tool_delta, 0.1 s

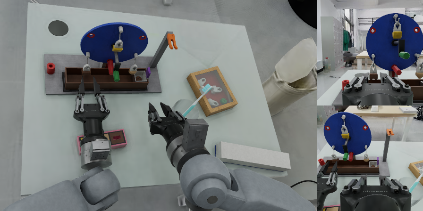R 227 729 372, -14 59 80, 99 0 17, 30. L 53 794 454, -17 1 98, 98 0 17, 29. Camera 880, 28 86 44, 95 -31 0

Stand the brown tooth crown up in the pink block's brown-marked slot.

R500500500500500500501 L502498514500501500499
